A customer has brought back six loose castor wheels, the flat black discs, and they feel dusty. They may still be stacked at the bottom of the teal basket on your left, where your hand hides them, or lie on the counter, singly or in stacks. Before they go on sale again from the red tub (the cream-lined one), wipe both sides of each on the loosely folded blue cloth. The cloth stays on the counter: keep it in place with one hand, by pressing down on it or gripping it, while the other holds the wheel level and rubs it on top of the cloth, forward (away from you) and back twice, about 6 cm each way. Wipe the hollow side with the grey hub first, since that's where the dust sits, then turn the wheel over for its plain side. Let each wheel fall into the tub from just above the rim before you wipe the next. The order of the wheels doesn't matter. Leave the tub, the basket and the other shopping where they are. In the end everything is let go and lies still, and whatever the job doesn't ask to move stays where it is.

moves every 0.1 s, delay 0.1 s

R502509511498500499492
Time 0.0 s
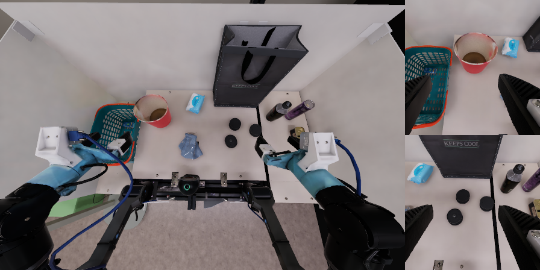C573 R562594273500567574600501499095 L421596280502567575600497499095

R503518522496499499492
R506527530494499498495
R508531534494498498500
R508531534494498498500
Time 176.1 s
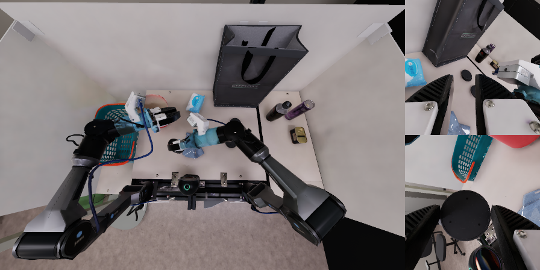C573 R473618273419558496551574545074 L476606304586534539551450431029

R513537493519487487490 L517543495498513512500
R514535494519487488490 L517542494499513512500
R515534494519486488490 L515542493499513512500
R516533495518486488490 L515542493499513511500
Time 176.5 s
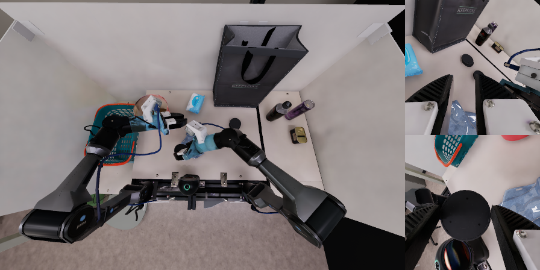C573 R477629270428570496551555566074 L480620302585546526548453426029

R517532496518485488490 L513542493499513511500
R518531496518485488490 L512542492499513511500
R518529497518484488490 L510541492500512511500
R518528497518484488490 L508541493500512510500
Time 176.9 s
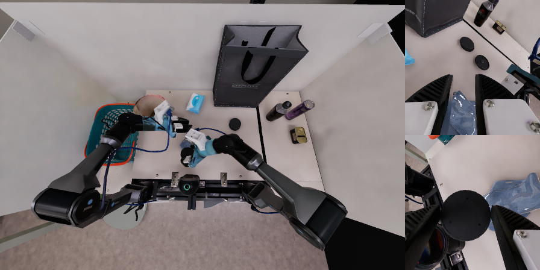C573 R482639268439579498543535583074 L484633300582555514543456421029

R518526499517484489490 L506539494500512509500
R517522500515485490490 L504534495500511508500
R513516502512488493490 L503526495500508506500
R511513502510490494490 L502521496501507505500
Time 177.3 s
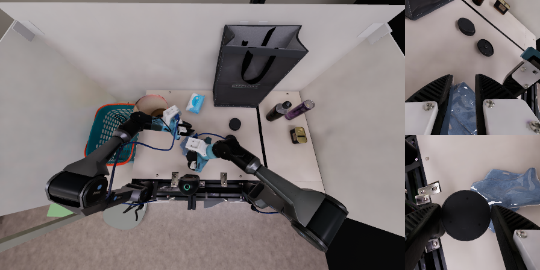C573 R487646266448585500530518594074 L485644298578562505538458417029

R510511503509492495490 L502519496501506505500
R509511503508493495490 L501517496500506504500
R508509503507494496490 L501515496500505504500
R506507502505496497490 L501511496500505503500
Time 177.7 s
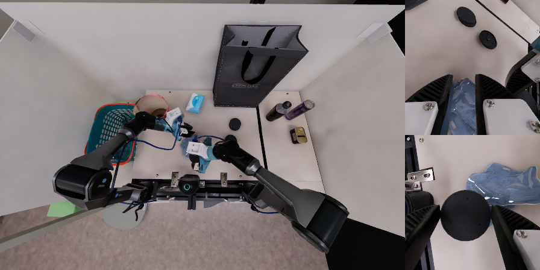C573 R490648266452588503522509597074 L485649298576565501536459416029

R505506503505496498490 L502509496501504503500
R505506503505496498490 L502510496501504502500
R506506503506495497490 L502511496500505503500
R506506503506495497490 L501512496500505503500
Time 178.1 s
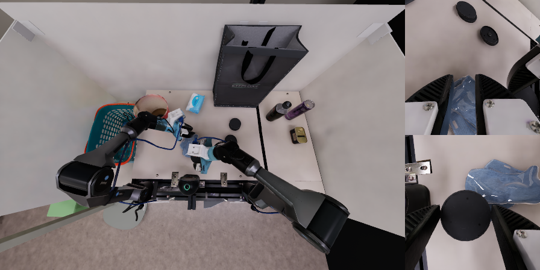C573 R491650266454588504517505598074 L485652298575566500535460415029

R505505502504497498490 L501509496500504502500
R503503503503499499490 L501505496500503501500
R501502502 L502503496
R501501503 L502502496
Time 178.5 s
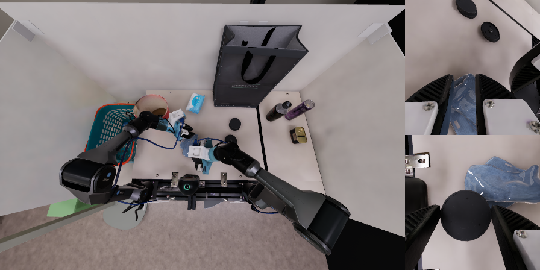C573 R492651266455589505514502599074 L485654298574567498534460415029

R501502503 L502502496
R501502503 L501502496
R501501502 L501502497
L501502497
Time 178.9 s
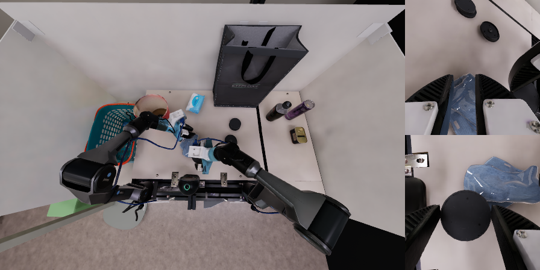C573 R492651267455589506514500599074 L485654297574567498533461414029

L500501498
hold
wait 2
R500505500 L501506499
R500510501 L502512498
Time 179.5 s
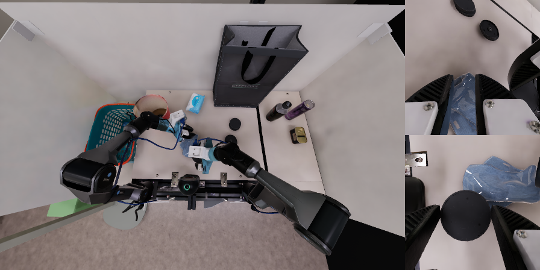C573 R492651267455589506514500599074 L485654297574568497532461414029

R500515501 L502516498
R499517501 L502517499
R499513500 L502511501
R499513499 L501509501
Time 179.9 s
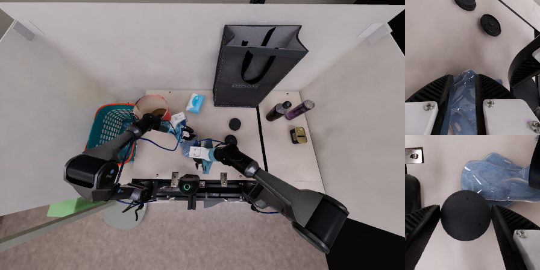C573 R493655267455589507514499599074 L485659296573568496531461413029

R499512499 L501508501
R499511500 L501507500
R499509500 L500508500
R499508499 L498510499
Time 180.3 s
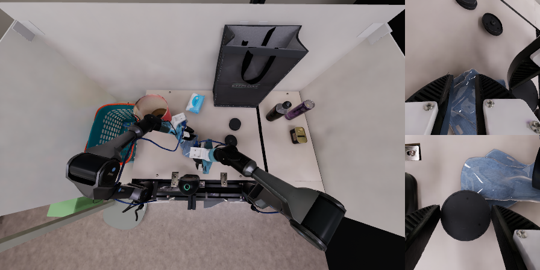C573 R493657267455589507513499599074 L486660297574567497531461413029

R499508499 L497512499
R499507499 L496513499
R499507499 L496514499
R499507499 L495515499
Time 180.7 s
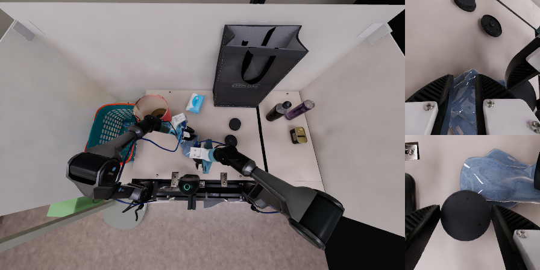C573 R493658267455589507514499599074 L486660297575566497530462413029

R499506499 L495514499498499502500
R500505498 L494514499498499503500
R500504498 L494514499498498503500
R500504498 L495514499498498503500
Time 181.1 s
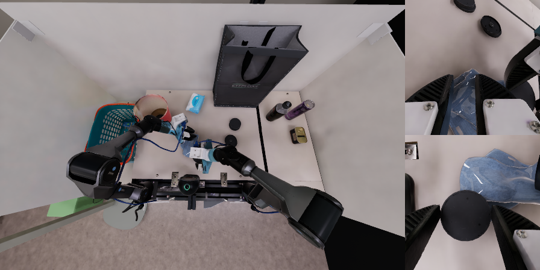C573 R492659267454589507514499599074 L486660297576565497530461413029

R500505498 L495514499498498503500
R500504499 L495513499498499503500
R500504499 L496512498
R501503499 L496512498
R501503499 L496512498
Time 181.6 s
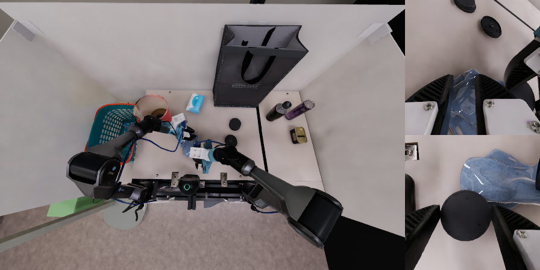C573 R492659267454588507514499599074 L486660297576565497530461413029

R501503499 L496512498
R501503499 L496512498
R501503499 L496512498
R501502499 L496512498
R501502499 L496512498499499503500
R501502499 L496512498
R501502499 L496512498499500503500
R501502499 L496512498499500503500
R501502499 L496512498499500503500
R503500509 L496512498499500503500
R505499518 L496512498499500503500
R508496531 L496512498499500503500
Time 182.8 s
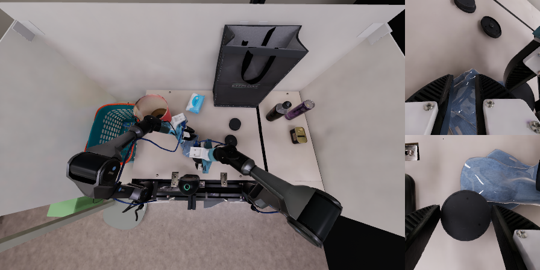C573 R492659267454589504512502599074 L486660297576565497530461413029

R510493544 L496512498499500503500
R509493542503503500490 L496512497499500503500
R508494541505504501490 L496512496499500503500
R506494538505503501490 L496512496499500503500
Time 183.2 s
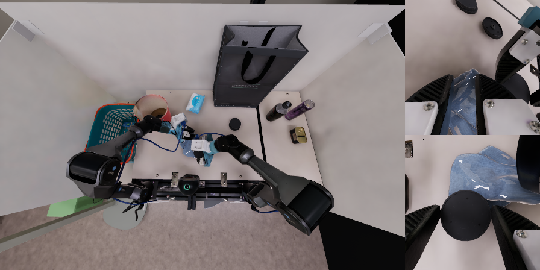C573 R495659275455590500512506599074 L486660297576565498531461413029

R500493520506502501490 L496512495499501503500
R495491502506501502490 L496512495498501503500
R491491488506501502490 L496512495498501503500
R491492481504500502490 L496512495498501503500
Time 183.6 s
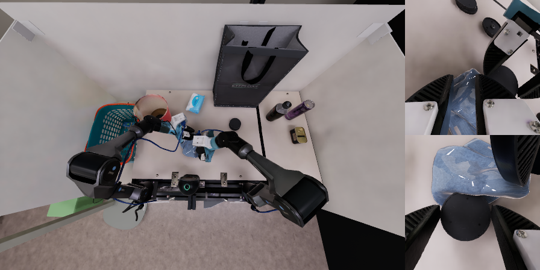C573 R496661278456590503514503599074 L486660297576565498531461413029

R491492480503500502490 L496512496499500503500
R492492481503499503490 L496512497499500503500
R493492482502499503490 L495512497499500503500
R494491486502498502490 L496512497499500503500
